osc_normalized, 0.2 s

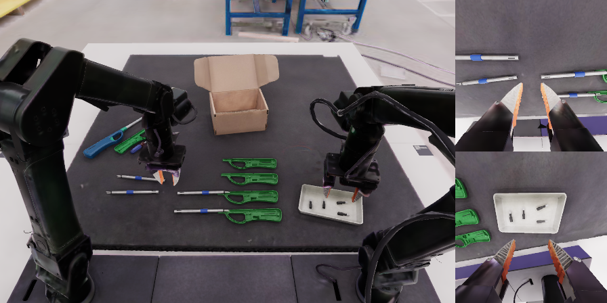R 196 -264 97, -1 0 -100, -24 -97 0, 55. L 279 147 59, -2 0 -100, -12 -99 0, 30. Camera -220 -7 623, 73 0 -69, 0 -100 -1

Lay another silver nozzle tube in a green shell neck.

[0.000, 0.000, 0.000, 0.000, 0.000, 0.000, -0.23, 0.001, 0.064, -0.003, 0.001, 0.001, 0.242, 0.34]
